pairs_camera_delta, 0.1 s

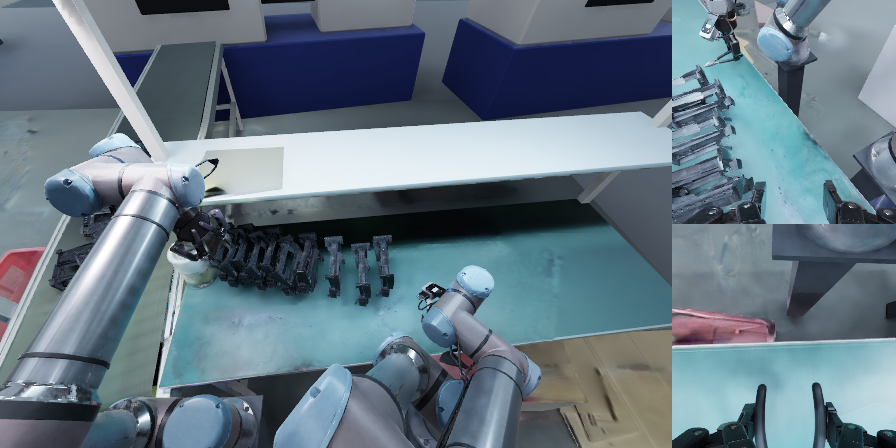R 323 329 853, 0 64 76, -100 5 -3, 58. L -284 75 673, 51 73 46, -46 68 -57, 49. Camera 926, 0 -64 -77

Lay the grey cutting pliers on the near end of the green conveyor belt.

R: position x=-5 y=-56 z=-80 rotation rx=+0.0 ry=-2.3 rz=-2.8 grip=-40 | L: position x=+0 y=+0 z=+0 rotation rx=-0.1 ry=+0.0 rz=+0.0 grip=-1
